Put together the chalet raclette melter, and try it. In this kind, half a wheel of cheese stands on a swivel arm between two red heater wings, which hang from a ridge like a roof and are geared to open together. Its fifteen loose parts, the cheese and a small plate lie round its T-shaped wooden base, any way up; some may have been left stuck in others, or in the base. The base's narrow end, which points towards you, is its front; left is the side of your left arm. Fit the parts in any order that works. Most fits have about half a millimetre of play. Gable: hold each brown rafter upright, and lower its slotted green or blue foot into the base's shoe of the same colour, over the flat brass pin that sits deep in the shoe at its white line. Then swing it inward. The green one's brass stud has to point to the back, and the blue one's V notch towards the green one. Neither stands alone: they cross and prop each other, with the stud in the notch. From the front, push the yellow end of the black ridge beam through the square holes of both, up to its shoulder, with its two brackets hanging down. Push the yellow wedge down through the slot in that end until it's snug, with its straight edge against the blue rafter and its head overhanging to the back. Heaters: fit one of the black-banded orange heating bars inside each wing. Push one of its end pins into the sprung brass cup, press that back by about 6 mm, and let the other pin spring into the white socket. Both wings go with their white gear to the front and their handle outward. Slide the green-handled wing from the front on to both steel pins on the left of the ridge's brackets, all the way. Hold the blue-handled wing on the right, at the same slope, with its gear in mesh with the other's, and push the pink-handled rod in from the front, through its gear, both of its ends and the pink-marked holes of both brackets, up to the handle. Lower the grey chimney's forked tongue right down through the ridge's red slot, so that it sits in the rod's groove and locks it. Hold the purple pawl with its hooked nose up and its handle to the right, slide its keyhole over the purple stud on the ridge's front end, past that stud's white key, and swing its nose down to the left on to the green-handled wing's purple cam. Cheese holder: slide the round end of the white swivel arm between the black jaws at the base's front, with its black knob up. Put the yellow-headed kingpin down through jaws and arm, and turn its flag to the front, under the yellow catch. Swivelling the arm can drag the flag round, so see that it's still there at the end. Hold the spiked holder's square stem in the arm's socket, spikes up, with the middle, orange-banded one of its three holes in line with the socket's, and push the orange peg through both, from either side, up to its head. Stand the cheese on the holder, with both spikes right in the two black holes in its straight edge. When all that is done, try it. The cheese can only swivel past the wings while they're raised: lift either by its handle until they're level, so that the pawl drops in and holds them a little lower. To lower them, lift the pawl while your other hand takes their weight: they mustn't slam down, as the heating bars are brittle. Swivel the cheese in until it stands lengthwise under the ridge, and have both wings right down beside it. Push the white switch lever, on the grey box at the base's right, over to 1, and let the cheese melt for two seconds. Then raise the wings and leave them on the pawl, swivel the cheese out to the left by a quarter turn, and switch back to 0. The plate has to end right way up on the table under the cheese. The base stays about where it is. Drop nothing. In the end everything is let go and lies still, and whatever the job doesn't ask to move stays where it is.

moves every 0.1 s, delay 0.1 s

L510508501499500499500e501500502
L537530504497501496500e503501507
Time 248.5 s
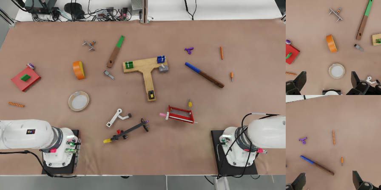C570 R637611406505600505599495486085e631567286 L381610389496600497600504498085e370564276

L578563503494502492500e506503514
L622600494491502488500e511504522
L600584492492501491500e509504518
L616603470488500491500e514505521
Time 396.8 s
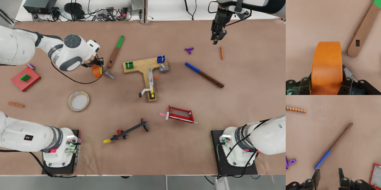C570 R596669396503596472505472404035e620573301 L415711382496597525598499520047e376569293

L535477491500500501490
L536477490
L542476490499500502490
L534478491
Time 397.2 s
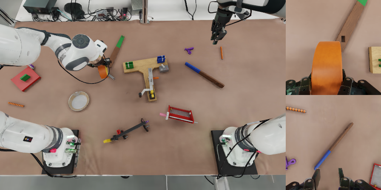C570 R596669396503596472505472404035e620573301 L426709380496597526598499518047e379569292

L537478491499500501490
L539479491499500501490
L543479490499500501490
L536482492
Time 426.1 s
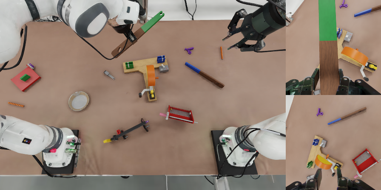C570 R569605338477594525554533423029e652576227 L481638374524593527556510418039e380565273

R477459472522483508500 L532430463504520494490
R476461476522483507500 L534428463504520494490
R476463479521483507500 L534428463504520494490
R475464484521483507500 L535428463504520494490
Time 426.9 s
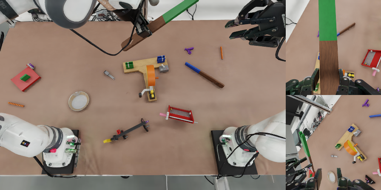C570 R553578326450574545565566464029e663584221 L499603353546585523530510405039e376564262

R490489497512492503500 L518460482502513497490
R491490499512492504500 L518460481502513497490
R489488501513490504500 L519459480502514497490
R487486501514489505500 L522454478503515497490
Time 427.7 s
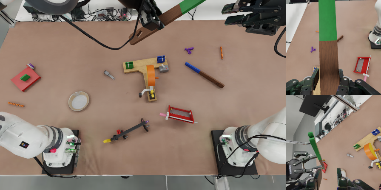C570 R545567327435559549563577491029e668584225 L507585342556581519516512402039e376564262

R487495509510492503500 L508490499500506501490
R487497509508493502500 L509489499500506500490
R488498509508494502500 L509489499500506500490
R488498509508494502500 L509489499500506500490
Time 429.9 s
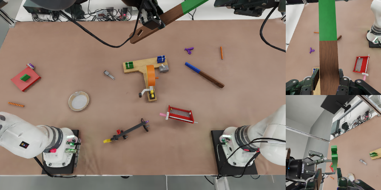C570 R538562335424545547558580515029e670580234 L508584342556581517513512402039e377564263

R499501498 L505493499
R499500498 L505493499
R500500498 L505492499
L505492499
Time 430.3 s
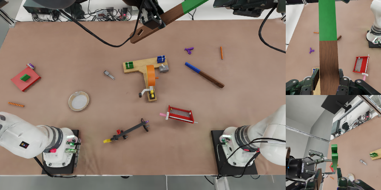C570 R537562335424545547558580515029e670580234 L508584342556581517513511401039e377564264

L505492499
L504493499
L504493499
L504494500
L504495500
L503495500
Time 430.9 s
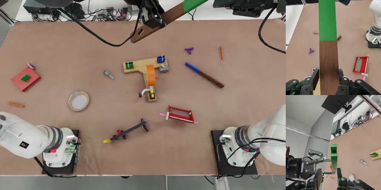C570 R537562335424545547558580516029e670580234 L508583342557581516512511401039e377564264

L503495500
L503495500
R492508505 L502496500
R484515510 L502496500
R484514510 L502496500
R479515514 L502496500
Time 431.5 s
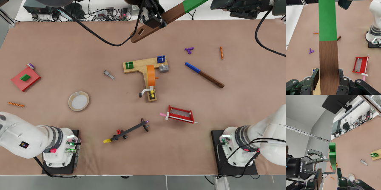C570 R536564335424544547557581516029e670580234 L508583342557581516512511401039e378564264

R478513515 L502496500
R478511515 L502496500
R480509513 L502497501
R482507511 L501499501
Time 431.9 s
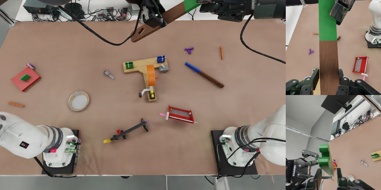C570 R531569339424545548557580516029e667577236 L509582342557581516511512401039e378564264

R484505509
R486503508
R487501507
R487501506
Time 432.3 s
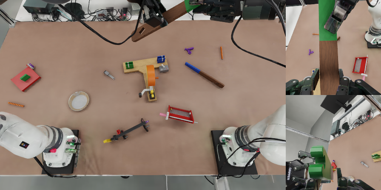C570 R528571341424545548558580516029e664575238 L509582342557581515510511401039e378564265

R487501506
R486501506
R488500506
R489498505
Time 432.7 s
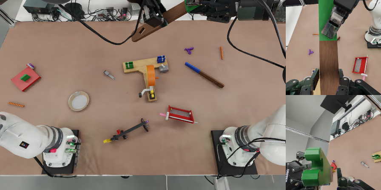C570 R526572342425545548558580516029e663574239 L509582342557581515510511401039e378564265

R491497503
R492496502
R492495502
R493495502
R493495502
R493496502
R493496502
R493496502
R493496502
R493496502
R493496502
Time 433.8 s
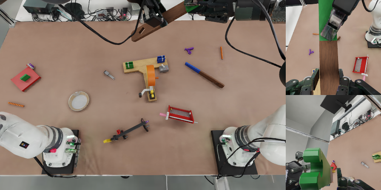C570 R525572342425545548558580516029e662574240 L509582342557581516510512401039e378564265

R494497502
R496499501
R498500501
hold
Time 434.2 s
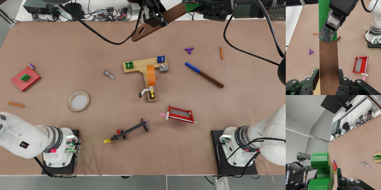C570 R524572343424545548557580516029e661573241 L509582342557581516510512401039e378564265

hold
hold
R500500499499499500470
R500500499499499500470
R500500500499499500471
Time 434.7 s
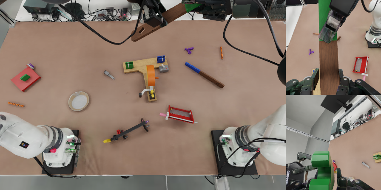C570 R524572343424545548557580516021e661573241 L509582342557581516510512401039e378564265

R500500500500499500486
R500500500500499500489
R500500500499499500489
R500500500499499500489
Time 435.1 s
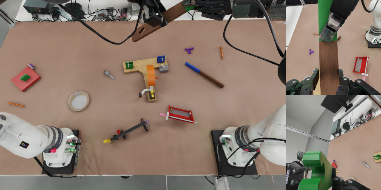C570 R523572343424545547558580516010e661573241 L509582342557581516510512401039e378564265

hold
hold
hold
hold
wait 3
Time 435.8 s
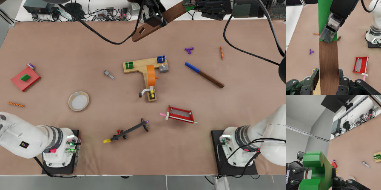C570 R523572343424545547557580516010e661573242 L509582342557581516511512401039e378564265

hold
hold
hold
L501501499
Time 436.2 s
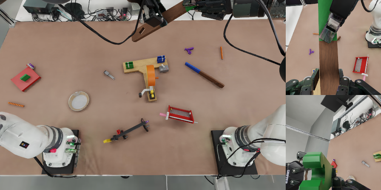C570 R524572343424545546557580516010e661573242 L509582342557581516511512401039e378564265

L502501499
L502501499500500501522
L502501499500500501522
L502501499500500500522
L502501500500500500516
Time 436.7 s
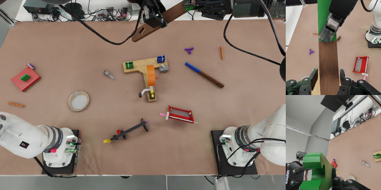C570 R523572343424545546557580516010e661573242 L509582342556581516510512401051e378564265

L501501502
L500501503
L500501503
L500501503
L500501503
L500501503
L500501503
L500501503
L496494501
L491487499
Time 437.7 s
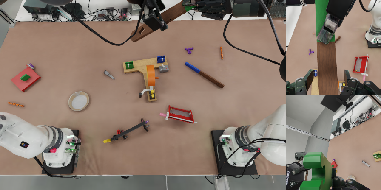C570 R523572343424545546557580516010e661573242 L509582341556581516510512401061e378564265

L484476497
L477467494
L472461491
L471458489
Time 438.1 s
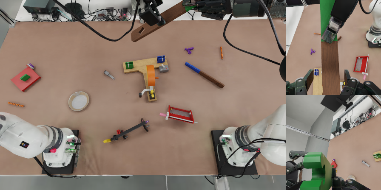C570 R523572343424545546557580516010e661573242 L506577342556581517511513401061e377564264

L479470489
L488481491
L485500497497501501500
L477514502496501502500
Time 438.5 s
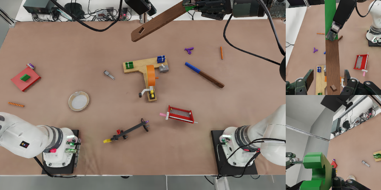C570 R523572343424545546557580516010e661573242 L500569341555581519512515402061e375564262

L468522506496501503500
L461526507496502504500
L458528504496503504500
L467520498497503502500
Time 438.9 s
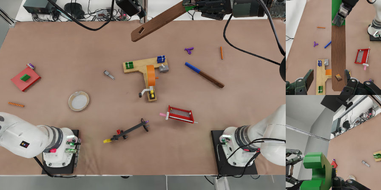C570 R523572343424545546557580516010e661573242 L492575345551584518513513402061e374564261

L468520497497503501500
L466521497497503502500
L462525499496503502500
L469519497497503501500
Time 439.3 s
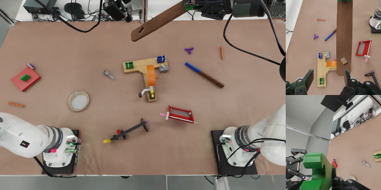C570 R523572343424545546557580516010e661573242 L482582349547587517512512402061e371564257

L469520498497503501500
L468521498497503501500
L464524499496503502500
L471519498496503501500
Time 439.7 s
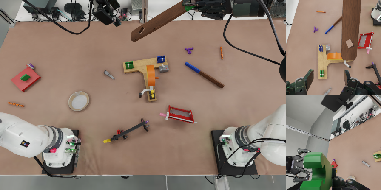C570 R523572343424545546557580516010e661573242 L472589352543589516512511401061e369564255

L470520498497503501500
L469521499497503501500
L465524500497503502500
L471519498497503501500
